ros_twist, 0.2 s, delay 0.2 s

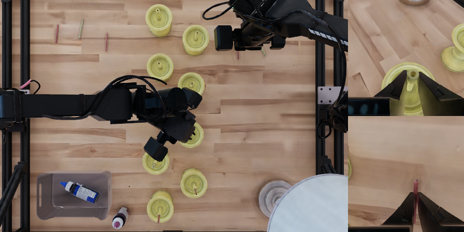R 195 -191 42, -4 16 -99, 6 -98 -17, 3. L -52 -44 114, -42 -62 -66, -84 55 2, 10. Camera -7 -5 852, 0 0 -100, 0 -100 0

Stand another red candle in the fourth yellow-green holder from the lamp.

right_twist: {linear: {x: -0.047, y: 0.011, z: 0.026}, angular: {x: 0.20, y: -0.20, z: 0.23}}
right_gripper: {position: 0.000}
left_twist: {linear: {x: 0.000, y: 0.000, z: 0.000}, angular: {x: 0.00, y: 0.00, z: 0.00}}
left_gripper: {position: 0.002}
